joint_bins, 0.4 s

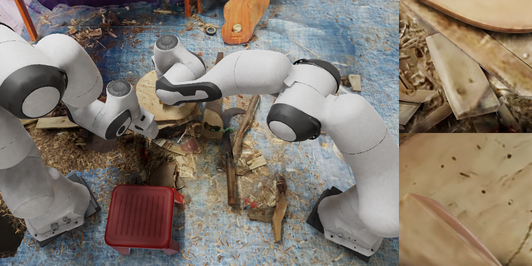R joints 2 51 -3 -77 2 132 -20, 425 149 141, 4 5 -100, 87 49 6, 63. L joints -3 11 14 -165 -15 175 41, 273 274 94, 1 2 -100, -36 -93 -3, 76. Camera -234 14 1115, 45 1 -90, 5 -100 1

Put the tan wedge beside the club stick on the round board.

127 128 129 129 128 127 128 186 128 128 128 128 128 128 128 255
